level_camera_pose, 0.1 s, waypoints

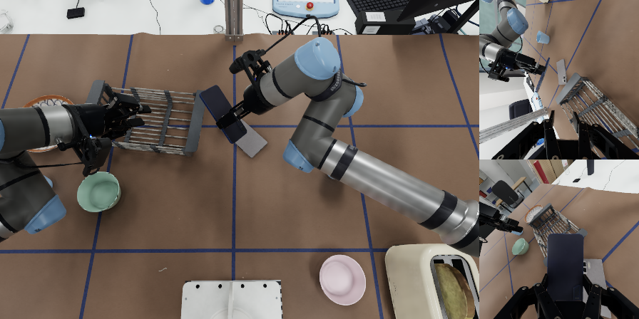R -28 633 350, -59 81 1, 58 41 70, 76. L -239 580 330, 59 65 48, -56 76 -34, 46. Camera 791, 1 94 35, 100 -1 0
R493658338441581501558541570076 L440645332559565548444576466046

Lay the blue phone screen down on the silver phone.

R505677340481598500570513570036 L431657330532587538452550428045
